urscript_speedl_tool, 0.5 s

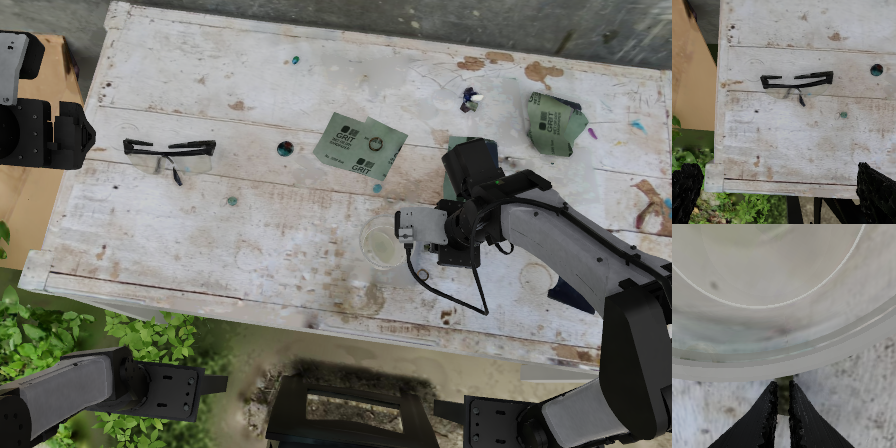R 179 792 212, -20 98 0, 6 1 100, 9. L -321 503 267, 4 89 45, 100 0 -9, 94. Camera 806, 1 95 30, 100 -1 0

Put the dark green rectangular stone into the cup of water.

speedl(in_tool([0.026, -0.004, -0.117, 0.01, -0.01, 0.04]), a=5) # right
rq_move(237) # right
speedl(in_tool([0.000, 0.000, 0.000, 0.00, 0.00, 0.00]), a=5) # left
rq_move(0) # left
